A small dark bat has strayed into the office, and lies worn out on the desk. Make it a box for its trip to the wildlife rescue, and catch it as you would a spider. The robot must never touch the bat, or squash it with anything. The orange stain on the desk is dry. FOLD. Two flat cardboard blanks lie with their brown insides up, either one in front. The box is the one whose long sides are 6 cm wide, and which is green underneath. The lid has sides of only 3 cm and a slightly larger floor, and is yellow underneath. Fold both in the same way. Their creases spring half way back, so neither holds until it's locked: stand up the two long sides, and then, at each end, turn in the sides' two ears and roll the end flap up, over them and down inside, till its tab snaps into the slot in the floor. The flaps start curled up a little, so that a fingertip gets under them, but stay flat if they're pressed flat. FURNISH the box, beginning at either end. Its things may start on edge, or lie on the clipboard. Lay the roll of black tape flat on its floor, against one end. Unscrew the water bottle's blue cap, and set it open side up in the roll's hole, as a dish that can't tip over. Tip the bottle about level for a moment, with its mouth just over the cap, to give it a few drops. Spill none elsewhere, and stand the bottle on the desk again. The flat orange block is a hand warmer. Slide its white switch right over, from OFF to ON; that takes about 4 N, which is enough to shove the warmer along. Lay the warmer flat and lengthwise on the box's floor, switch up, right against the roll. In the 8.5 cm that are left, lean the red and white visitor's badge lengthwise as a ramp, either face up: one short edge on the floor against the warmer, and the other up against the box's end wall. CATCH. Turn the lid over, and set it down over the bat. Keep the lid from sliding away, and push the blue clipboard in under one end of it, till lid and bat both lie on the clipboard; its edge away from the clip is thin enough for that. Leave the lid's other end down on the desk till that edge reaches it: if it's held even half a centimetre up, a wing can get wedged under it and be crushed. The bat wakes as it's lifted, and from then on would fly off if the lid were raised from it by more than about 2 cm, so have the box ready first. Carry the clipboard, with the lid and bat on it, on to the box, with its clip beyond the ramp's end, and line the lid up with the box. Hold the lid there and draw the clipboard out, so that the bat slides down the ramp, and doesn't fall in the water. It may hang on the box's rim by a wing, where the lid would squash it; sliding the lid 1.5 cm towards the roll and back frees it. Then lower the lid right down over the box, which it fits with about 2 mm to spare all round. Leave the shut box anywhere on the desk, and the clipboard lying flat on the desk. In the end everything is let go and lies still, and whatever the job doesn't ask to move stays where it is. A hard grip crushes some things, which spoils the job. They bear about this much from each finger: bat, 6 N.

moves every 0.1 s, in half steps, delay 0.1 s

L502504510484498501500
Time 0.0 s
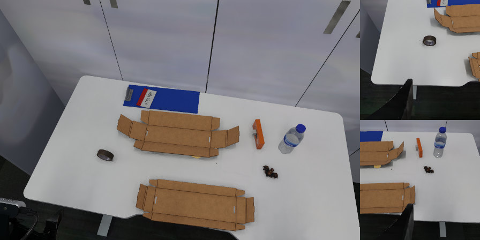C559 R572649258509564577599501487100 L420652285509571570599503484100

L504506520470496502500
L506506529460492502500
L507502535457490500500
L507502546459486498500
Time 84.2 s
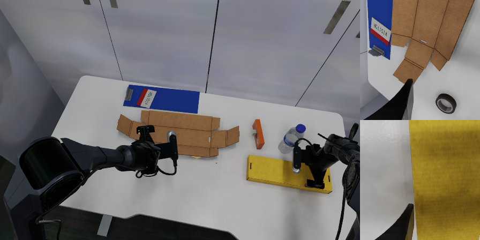C559 R614726331505600502521497598099 L474701346485584552508553416099

R413474461490508502500 L501518528506514509500
R414470463492508501500 L498502521505506505500
R420470466494508499500 L499492516
R421470470496506499500 L497490515
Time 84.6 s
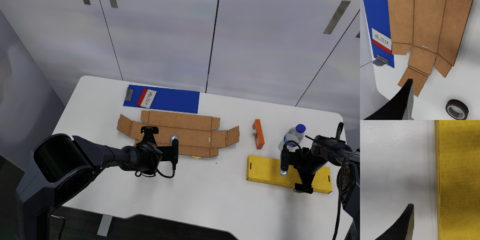C559 R601721325504600496525503597099 L474705348485583554497554416099

R421470470497506496500 L496492513
R421472472 L494492513
R421472472 L496492509
R421470472502502498500 L495494507
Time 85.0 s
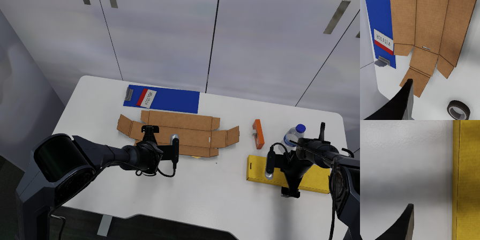C559 R588717320505600494527505596099 L475704349486583555498555416099

R423472472 L495496505
R421472472504502497500 L496496503
R421472472506500497500
R423472472506500497500
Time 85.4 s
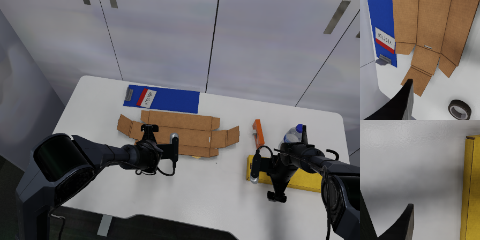C559 R575712315506600494527504596099 L474704349485582555498555417099

R423472472508498499500
R421472470508498499500
R423472472508498500500
R421472472510498500500
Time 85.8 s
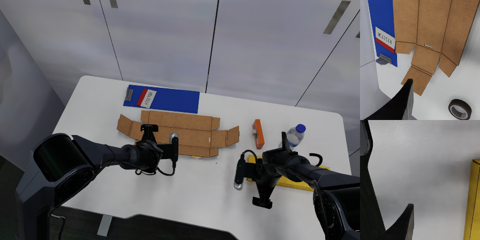C559 R563708311508600498525500597099 L474704349485582555498555417099

R423472472511498502500
R428474473511496502500
R450482481507498503500
R458484484507498503500
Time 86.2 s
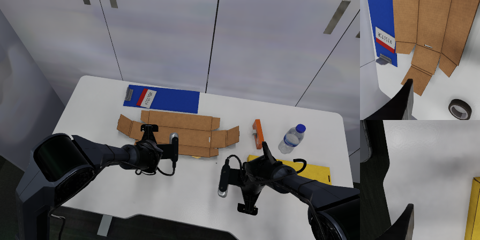C559 R551704306507600503522495597099 L474704349485582555498555417099

R462486485507500503500
R462486485507500503500
R467488488505500503500
R471490489505498503500
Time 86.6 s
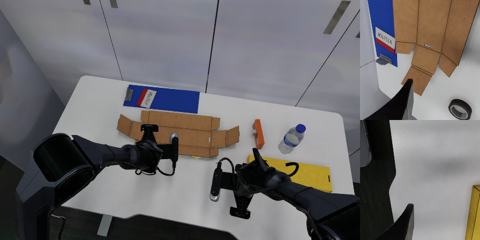C559 R545702304506600506521492597099 L474704349485582555498555417099

R478492490
R480492492
R480492492504500501500
R480492492
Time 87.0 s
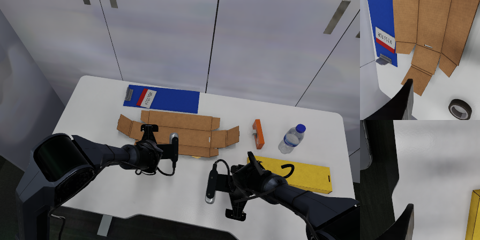C559 R542701303505600508520491597099 L474704349485582555498555417099

R482492493
R489494494
R493496497
R497496496
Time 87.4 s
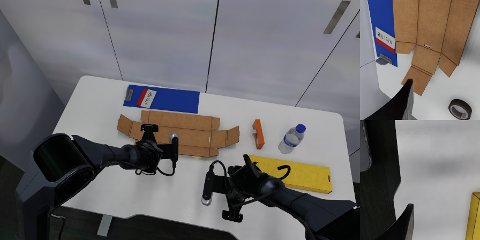C559 R539700303505599509520490597099 L474704349485582555498555417099

R497496496
R497496496
R497498496
hold
hold
